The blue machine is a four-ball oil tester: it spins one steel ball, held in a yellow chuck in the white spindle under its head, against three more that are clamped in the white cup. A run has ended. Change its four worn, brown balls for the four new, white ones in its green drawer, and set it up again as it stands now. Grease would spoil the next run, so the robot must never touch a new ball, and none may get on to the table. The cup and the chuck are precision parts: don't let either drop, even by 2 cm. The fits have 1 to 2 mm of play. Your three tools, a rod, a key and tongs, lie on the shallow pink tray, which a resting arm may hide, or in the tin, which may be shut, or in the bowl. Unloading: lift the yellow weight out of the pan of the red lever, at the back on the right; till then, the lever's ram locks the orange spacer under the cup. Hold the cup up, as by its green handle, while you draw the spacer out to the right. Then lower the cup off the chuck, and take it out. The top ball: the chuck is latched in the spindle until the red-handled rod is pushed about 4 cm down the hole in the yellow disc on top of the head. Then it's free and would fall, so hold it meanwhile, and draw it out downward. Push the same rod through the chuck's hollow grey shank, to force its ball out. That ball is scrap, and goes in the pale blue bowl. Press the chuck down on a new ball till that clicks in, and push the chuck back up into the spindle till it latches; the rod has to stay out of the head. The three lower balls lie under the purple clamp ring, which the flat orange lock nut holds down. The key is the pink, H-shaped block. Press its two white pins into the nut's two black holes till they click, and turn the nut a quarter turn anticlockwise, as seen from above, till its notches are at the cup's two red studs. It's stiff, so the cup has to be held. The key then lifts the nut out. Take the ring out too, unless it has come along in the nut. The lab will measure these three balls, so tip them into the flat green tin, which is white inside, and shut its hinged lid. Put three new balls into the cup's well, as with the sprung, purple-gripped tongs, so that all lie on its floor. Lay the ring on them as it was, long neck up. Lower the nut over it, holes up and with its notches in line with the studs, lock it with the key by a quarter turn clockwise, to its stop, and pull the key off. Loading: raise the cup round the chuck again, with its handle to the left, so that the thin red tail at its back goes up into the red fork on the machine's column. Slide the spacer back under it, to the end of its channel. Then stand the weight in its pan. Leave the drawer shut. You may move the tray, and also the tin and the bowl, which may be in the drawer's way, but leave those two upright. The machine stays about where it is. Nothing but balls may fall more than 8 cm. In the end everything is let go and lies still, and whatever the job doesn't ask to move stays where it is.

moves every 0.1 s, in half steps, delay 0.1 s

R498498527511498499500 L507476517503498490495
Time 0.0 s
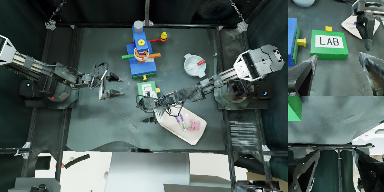C574 R495722290423560479523496403064 L479712321593536499509475404065

R497496551520496496500 L517450534508494481495
R495492574526496495500 L523432549509492476500
R493482558519498499500 L520444537506492481500
R489472557518496501494 L520440539508494480494
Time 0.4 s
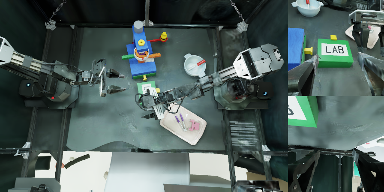C574 R496726299427566485525506403064 L481706327596529504510479403060

R490468560523492499494 L520430546511494476494
R492468575524492497500 L520420560512490472500
R491468558515498500500 L516438544509492478500
R493468557515498500500 L510446549512494481495
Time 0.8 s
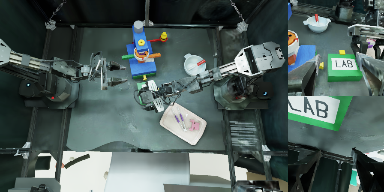C574 R497725309431571490531518407059 L483698334598518509512485402055

R499468560520492498500 L507448561518492482495
R503470574525490495500 L506444579523488480500
R507472581523492492493 L501468580521490487494
R508472578521490492493 L495496580518492495494
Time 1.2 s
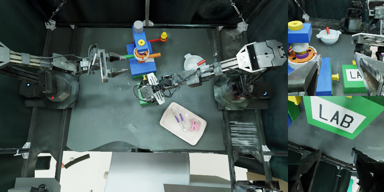C574 R499725319436577496539528412056 L483692345598509515516495401048

R511474574521488492500 L493512577519494499500
R514476571519488491500 L489532566513496506495
R517478568517486491500 L484548552505498510495
R522478567516486488500 L480558544500498513500
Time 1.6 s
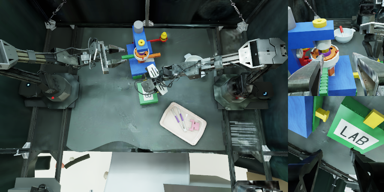C574 R504725331444583500551534421053 L481699357598511519519504402041

R512478550510492495500 L484540531500498508500
R515478546508490494493 L481544521495500509500
R519478549511486491493 L476558516492500512500
R526480558512484489500 L470570524491498516500
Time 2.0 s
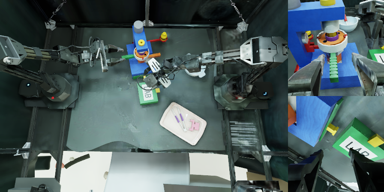C574 R508725337450586501559535427048 L478707361597518519518504402041

R516480544508490494500 L478550516492500512500
R524482547509488492500 L489518509
R534484552508480486500 L497504503
R535484550508482488500
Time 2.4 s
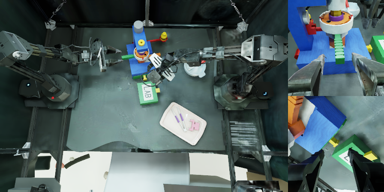C574 R515726346460591501572532438046 L475715363595525517518502402041

R540484554506482487493 L499496504
R548486550505476485493 L499496504
R538488541502480488500 L499496504
R544488540500480487500 L499494504
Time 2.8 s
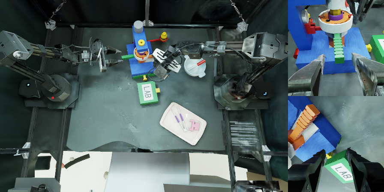C574 R523727354470595498582525449040 L475715363595525517518502402041

R554490541496474484500 L499496502
R542488534497480489500
R547488531495478490493
R556490527491470489493 L499496502
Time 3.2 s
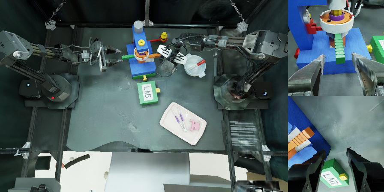C574 R532728359480598492591516463037 L475715364595525518518501402041

R543490523492480491500
R550490521490480493500
R556492515486472492500
R544490513488480492500
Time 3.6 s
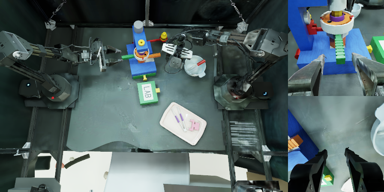C574 R542728362489598483597507479033 L475714364595525518518501402041

R545492509485482493500
R543492504485480495500
R543494504485480495500
R529496507490488497500
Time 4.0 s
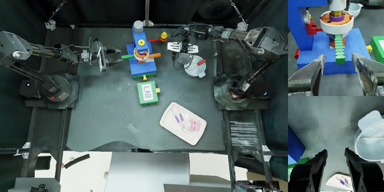C574 R550728363496597474600502490033 L475714364595525518518501402041

R524496503490490499500
R525498499488490498500
R525498499488490498500
R521500498490490499500
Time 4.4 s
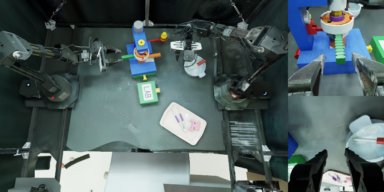C574 R553727363497595470600501496033 L475714364595525518518501402041

R522500496490492497500
R522500496490492497500
R522502496489492497500
R518502495490494499500
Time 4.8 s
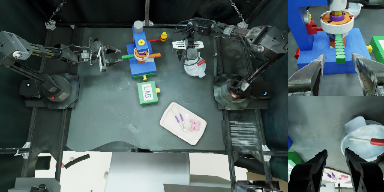C574 R557727363500594465600501502033 L475714364595525518518501402041

R511502497494498500500
R509502498
R505500497
R504500499
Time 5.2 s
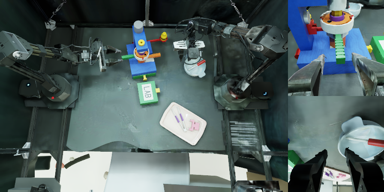C574 R557727363500593464600501503033 L475714364595525518518501402041

R504500499
R505500497
R503500497
hold
hold
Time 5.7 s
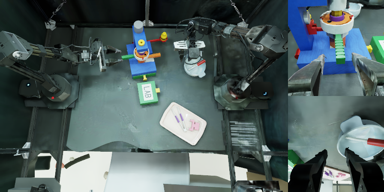C574 R558727363500593463600501503033 L475714364595525518518501402041

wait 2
R504512495499498498500
R507524490
R504534487
R502532486
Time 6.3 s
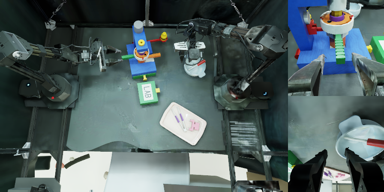C574 R559730362501593462600500503033 L475714364595525518518501402041

R500526487
R497522489
R495520488
R495518488
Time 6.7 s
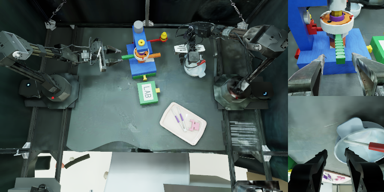C574 R560733361501593462600500503033 L475714364595525518518501402041

R495516488
R497516489
R497516489
R497514489
